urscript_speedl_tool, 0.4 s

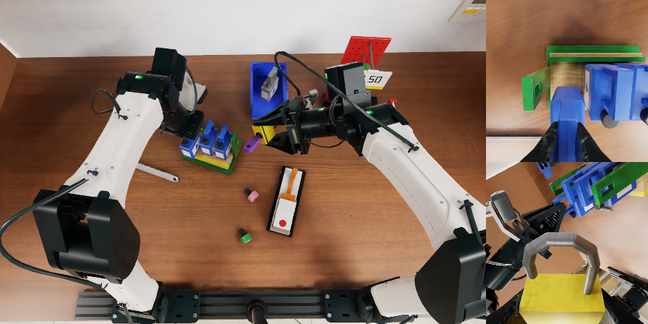R 38 553 293, -90 43 9, 32 78 -53, 44. L -140 640 345, 9 97 23, 93 0 -37, 12. Camera 790, -1 93 37, 100 1 0

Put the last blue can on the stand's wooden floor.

speedl(in_tool([0.000, 0.000, 0.000, 0.00, 0.00, 0.00]), a=5) # right
rq_move(171) # right
speedl(in_tool([0.035, 0.003, 0.047, -0.03, 0.02, -0.01]), a=5) # left
rq_move(255) # left
